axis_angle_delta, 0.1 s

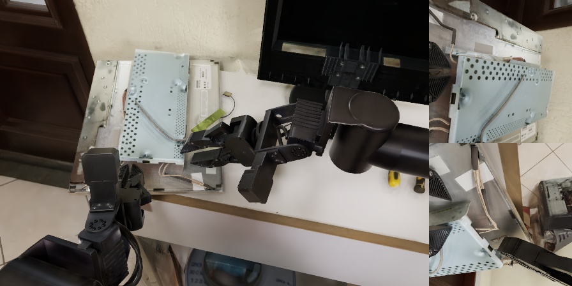R 482 208 38, 33 73 -60, 29 52 80, 29. L 454 333 36, 83 -8 -55, -9 -100 1, 8. Camera 39 227 707, 56 -8 -82, -15 -99 0

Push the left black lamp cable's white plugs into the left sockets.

right position: -0.4 0.0 -0.6; rotation: -0.62 0.75 0.23 1.0; gripper: 2.8
left position: 0.2 0.1 -0.5; rotation: 0.64 -0.72 0.28 0.3; gripper: 0.8
